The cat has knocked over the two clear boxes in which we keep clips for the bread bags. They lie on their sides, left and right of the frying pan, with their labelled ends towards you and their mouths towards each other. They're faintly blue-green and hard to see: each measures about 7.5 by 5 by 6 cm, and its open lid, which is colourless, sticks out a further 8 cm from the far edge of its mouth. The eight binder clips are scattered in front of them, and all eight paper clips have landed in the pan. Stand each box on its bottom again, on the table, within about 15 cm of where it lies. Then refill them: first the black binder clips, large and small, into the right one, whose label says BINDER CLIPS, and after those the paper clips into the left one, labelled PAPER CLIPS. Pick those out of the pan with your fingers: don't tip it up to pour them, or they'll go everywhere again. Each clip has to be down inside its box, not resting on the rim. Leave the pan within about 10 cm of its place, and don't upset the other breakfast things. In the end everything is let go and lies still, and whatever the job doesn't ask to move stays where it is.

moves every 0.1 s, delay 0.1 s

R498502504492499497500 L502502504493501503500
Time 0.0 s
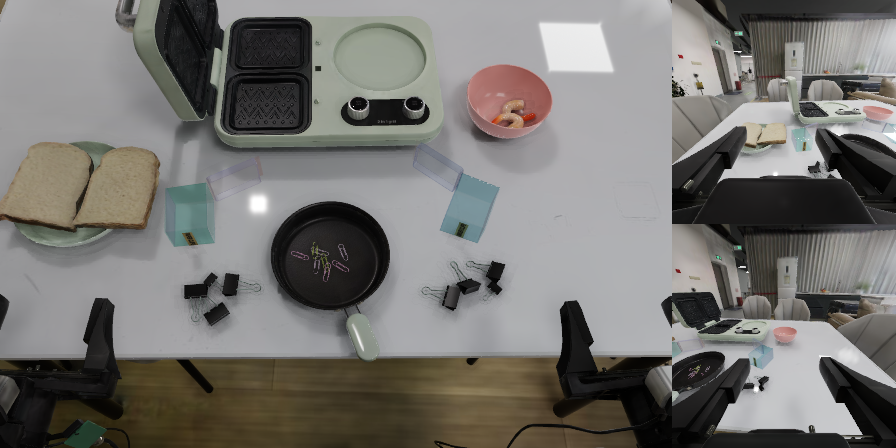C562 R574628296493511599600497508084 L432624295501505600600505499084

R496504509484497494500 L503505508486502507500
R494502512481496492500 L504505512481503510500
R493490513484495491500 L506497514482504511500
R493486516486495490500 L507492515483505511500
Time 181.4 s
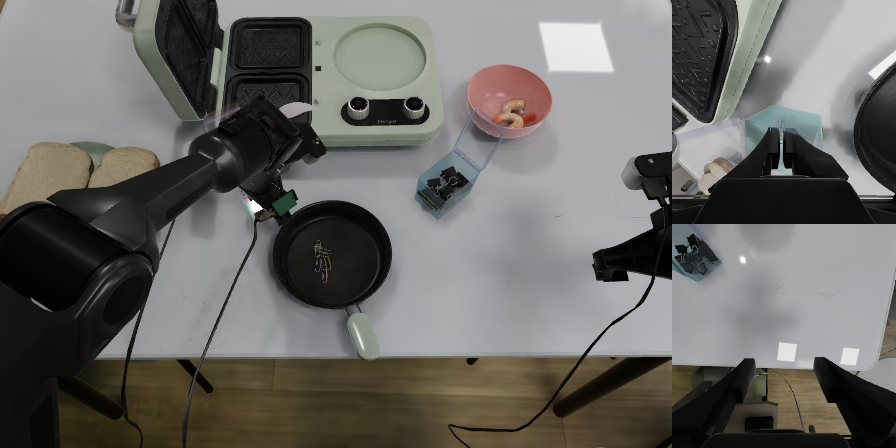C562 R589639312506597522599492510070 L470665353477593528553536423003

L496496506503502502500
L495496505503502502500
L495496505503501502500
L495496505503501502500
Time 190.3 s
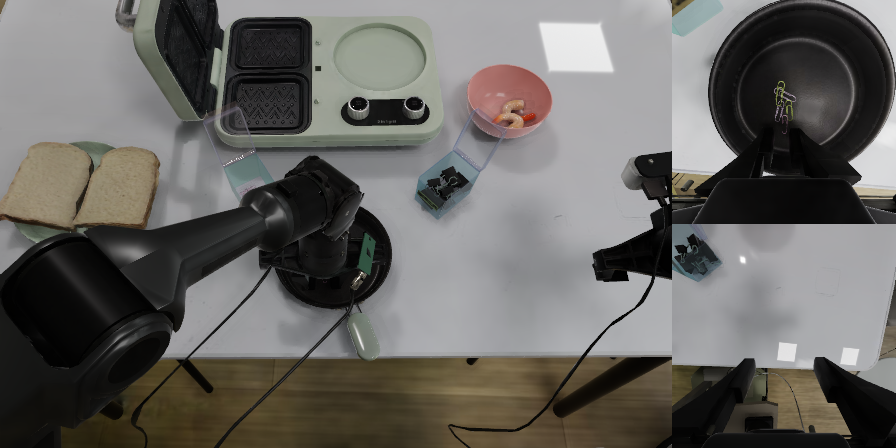C562 R589639312506597522599492510070 L497670318498600498600502509016

L501506502
L501505501
L499505500
L498506499
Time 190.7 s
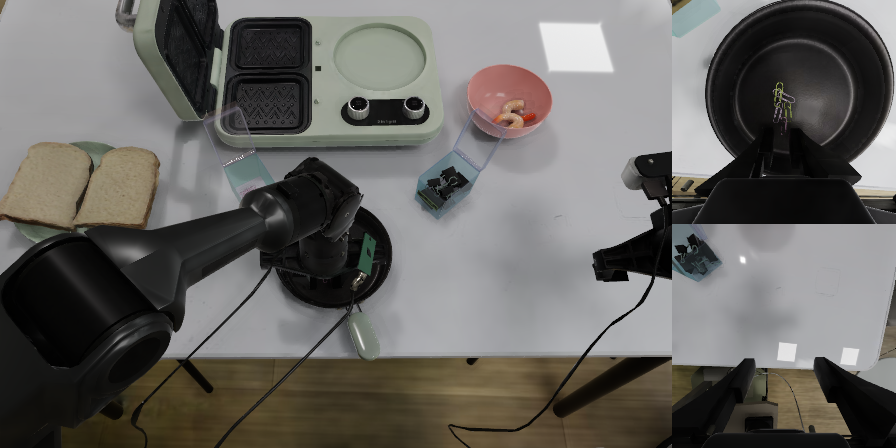C562 R589639312506597522599492510070 L498671318499600499600501509016

L498505498
L498505499
L498505499499500501488
L498505498499500501488
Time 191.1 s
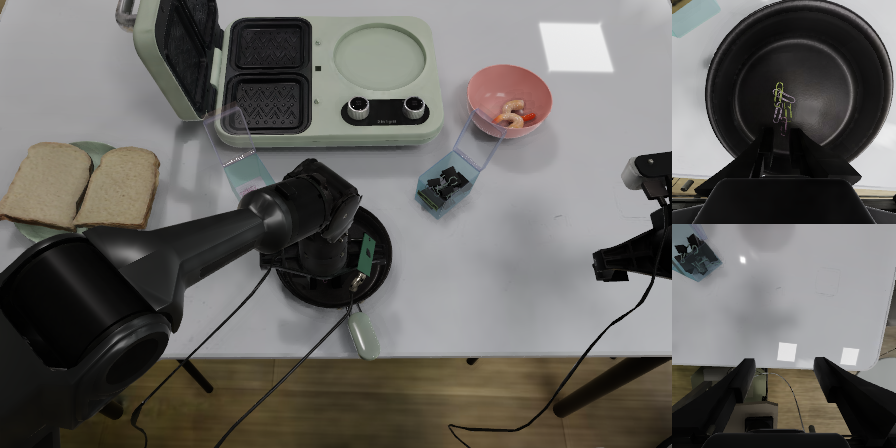C562 R589639312506597522599492510070 L498671318500600500600500509007

L497505498
L498505499
L497505498
L497504498
L498504498
L498504498
L498504498
L498504498
L498504498
L498504498
L498504498
L497504498
L495484501500503501500
L493463504501505502500
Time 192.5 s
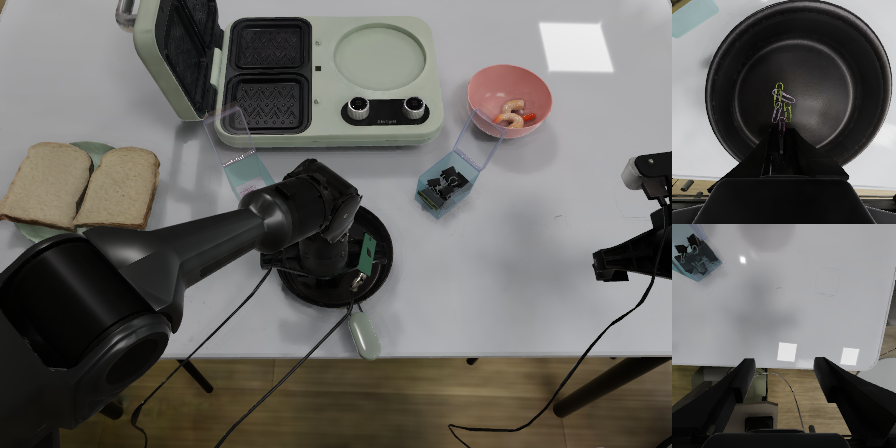C562 R589639312506597522599492510071 L498671318500600499600500508003

L488459513504512503500
L486457523508518502500
L484463530510521502500
L482467532510523502500
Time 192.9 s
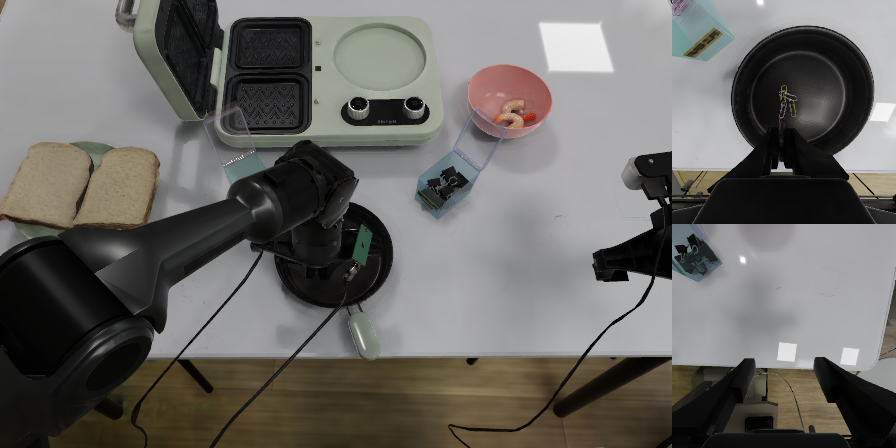C562 R589639312506597522599492510071 L494663321496600502600504491003

L482469532510523503500
L482468532511523504500
L482468532511522505500
L482467532511522505500
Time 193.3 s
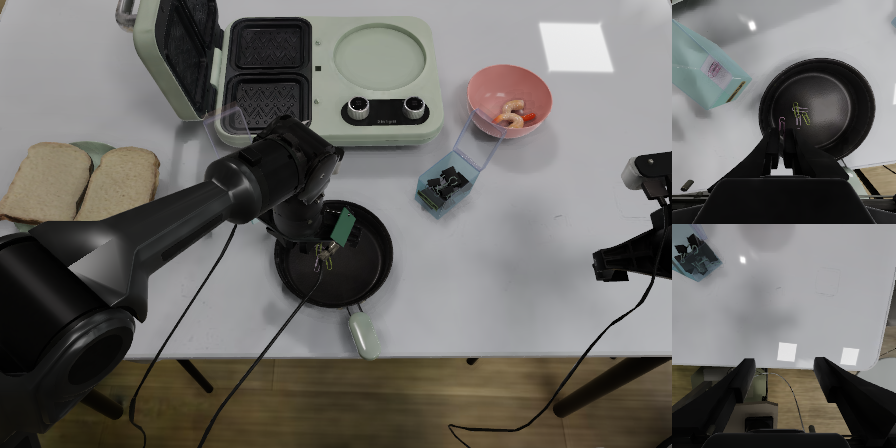C562 R589639312506597522599492510071 L488658329493599509594509467003

L481468533511522506500
L481469534511522507500
L480472534510522508500
L480475534509522509500
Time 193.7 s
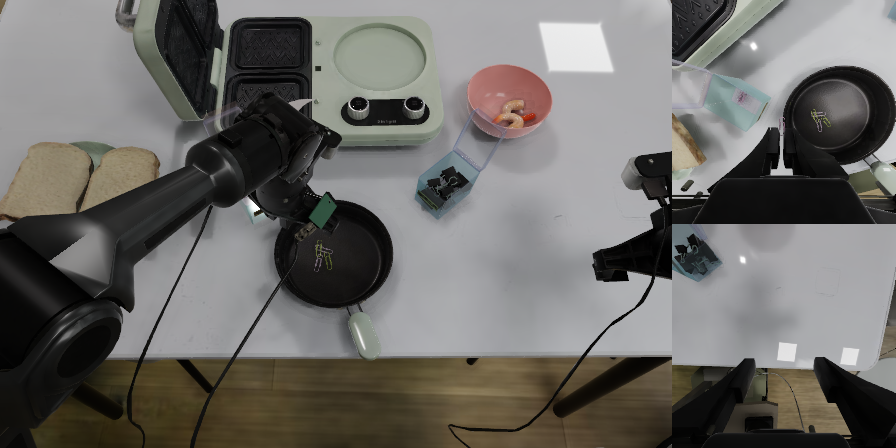C562 R589639312506597522599492510071 L481654337490598517582518445003

L480479534507521511500
L479484535506521512500
L481488532505521513500
L482489530504521513500
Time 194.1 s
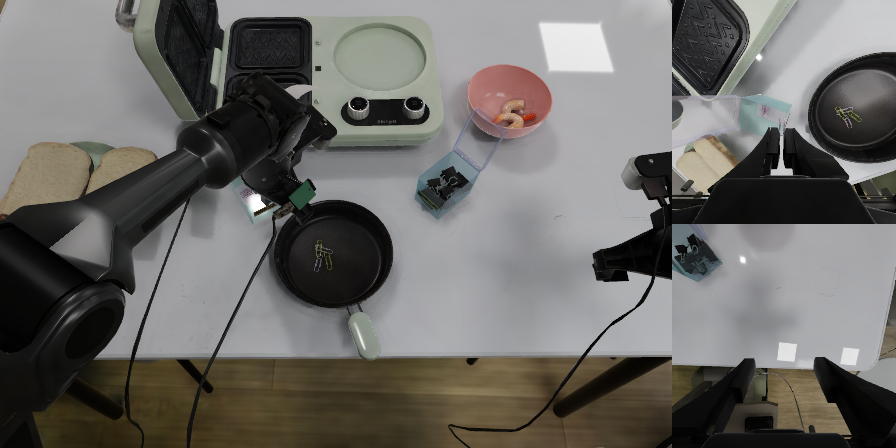C562 R589639312506597522599492510071 L475653345483596522563527428003

L486487525504514509500
L489486522505507504500
L492486517506502501500
L495487515506500500500
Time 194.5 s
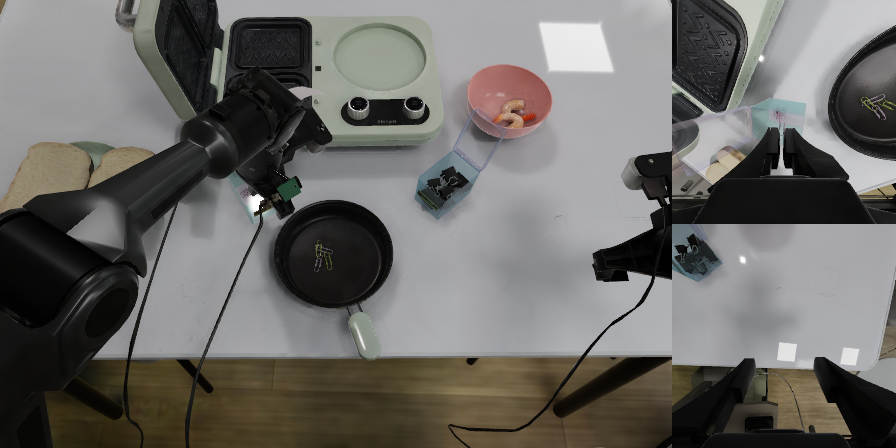C562 R589639312506597522599492510071 L472655349479595522553530420003

L496494514506500501500
L497500514506501500500
L497503515507501500500
L496504514506500500500
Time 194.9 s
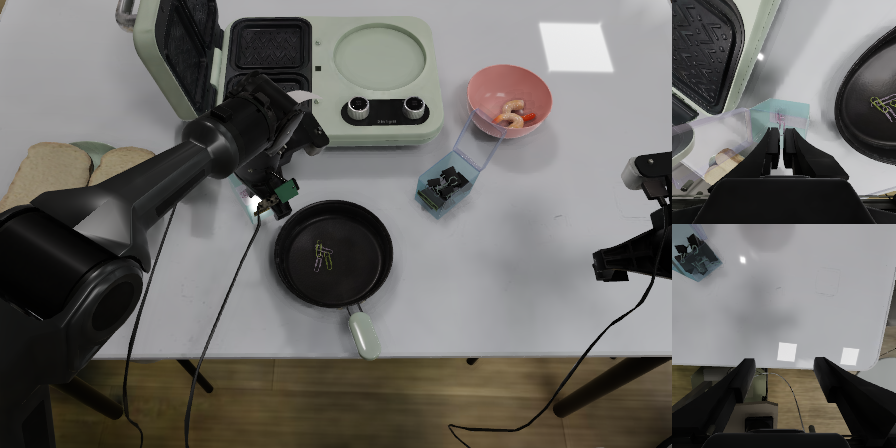C562 R589639312506597522599492510071 L471659350479595522552530420003

L496500514506500500500
L497497513506500499500
L498495513507500499500
L498494513507500499500
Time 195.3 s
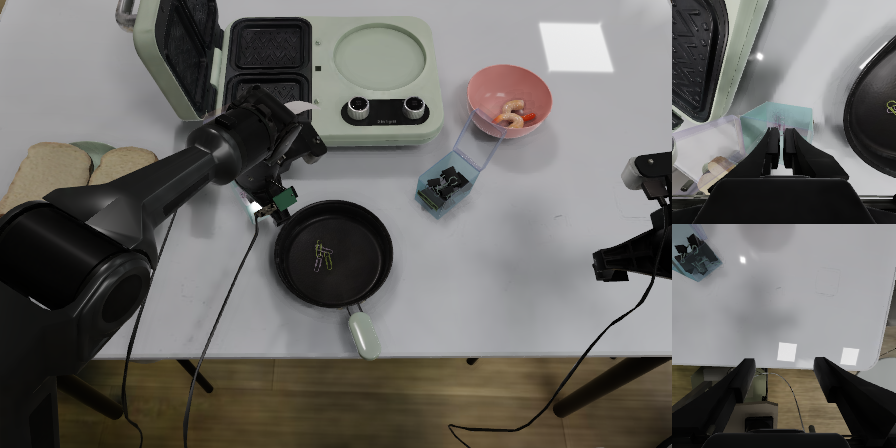C562 R589639312506597522599492510071 L470664351479595522552530420003

L498495512506500500500
L498495511505500500500
L498495508505500500500
L499494506504500500500
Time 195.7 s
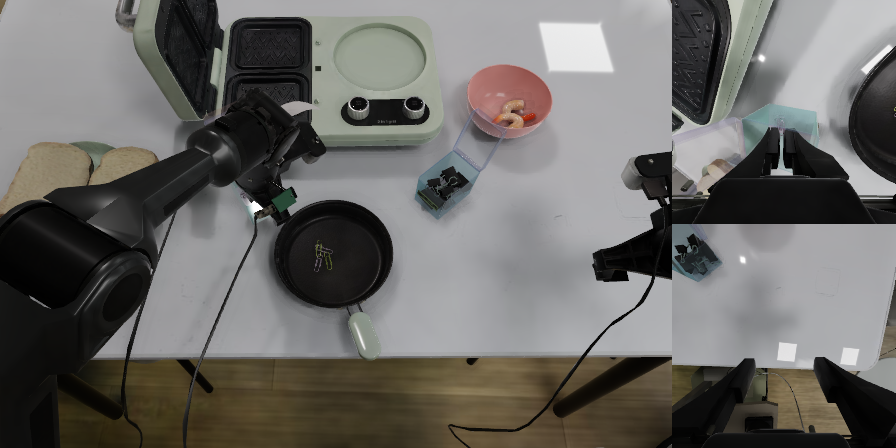C562 R589639312506597522599492510071 L470664352479595524552532421003

L499494505504500500500
L499494505504500500500
L498494505503500500500
L498494505503500500500
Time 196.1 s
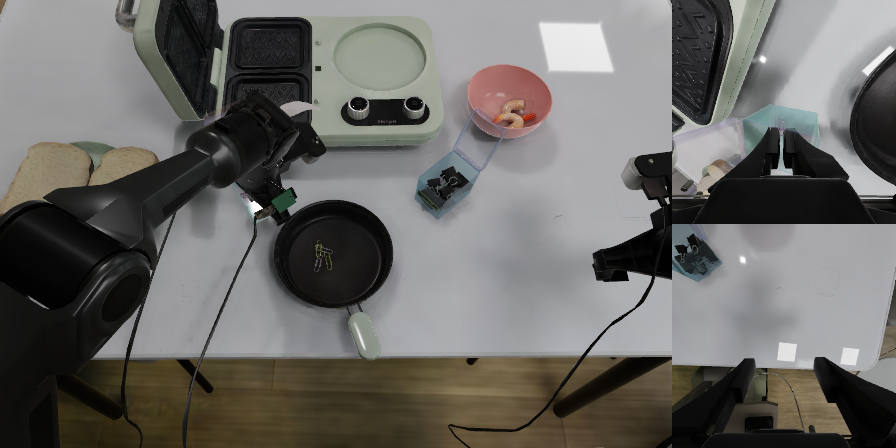C562 R589639312506597522599492510071 L470664352479595525552532421003

L499494505503500501500
L498494505503500500500
L499494504
L499494504
L499495503
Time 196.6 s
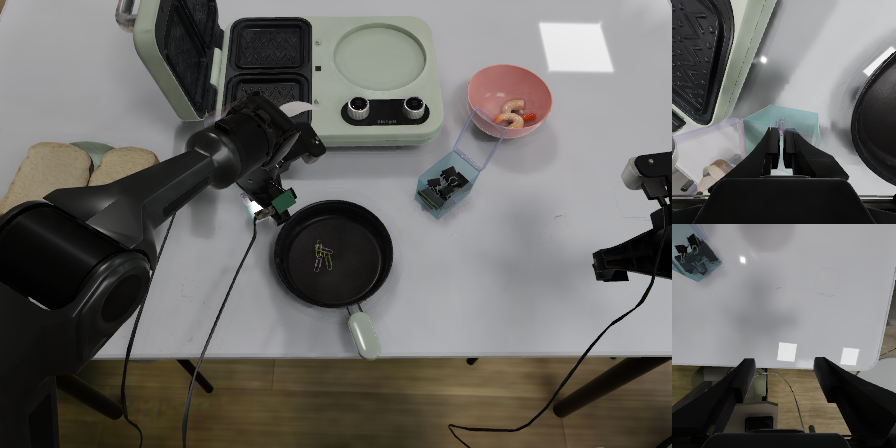C562 R589639312506597522599492510071 L470664352479594526552533421003

L499495503
L500495503
L500496502
L500496502
L500496502
L501496502
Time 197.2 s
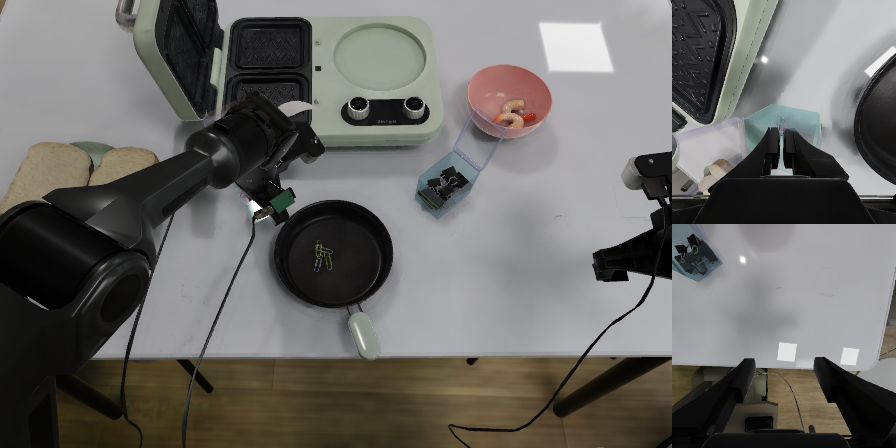C562 R589639312506597522599492510071 L469664353479594526552534422003

L501497501
L501498501
L501499501
hold
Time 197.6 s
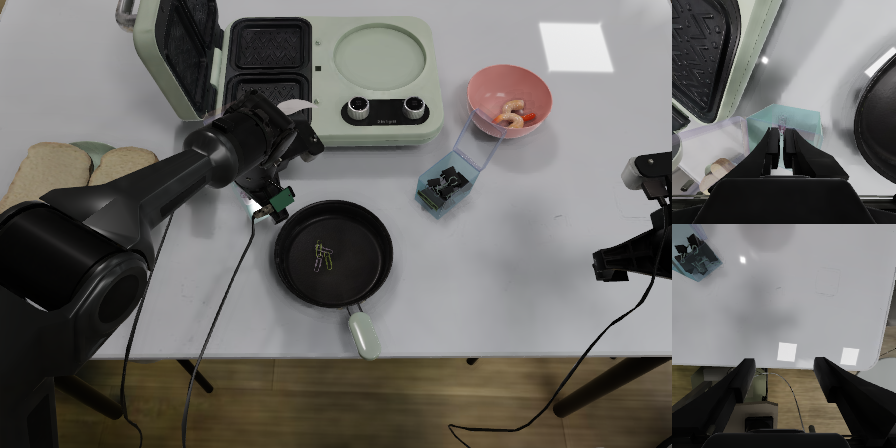C562 R589639312506597522599492510071 L470664353479594527552534422003

hold
L501499501500500500506
L501499501500500500506
hold
hold
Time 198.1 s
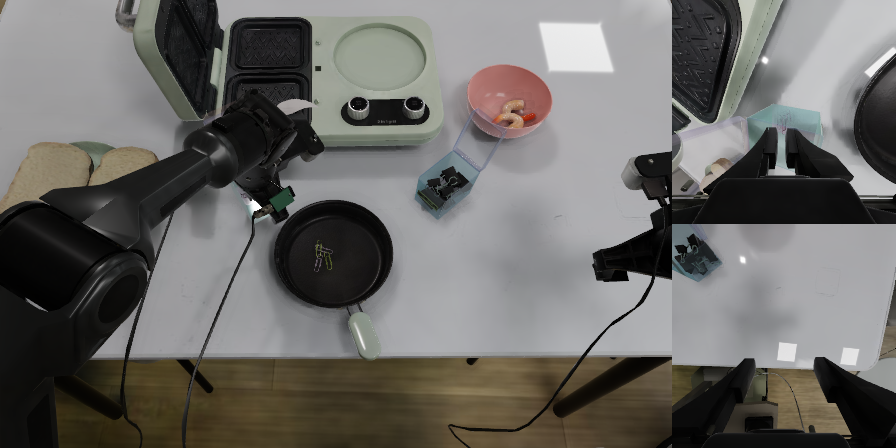C562 R589639312506597522599492510071 L470664353479594527552534422008

hold
hold
hold
hold
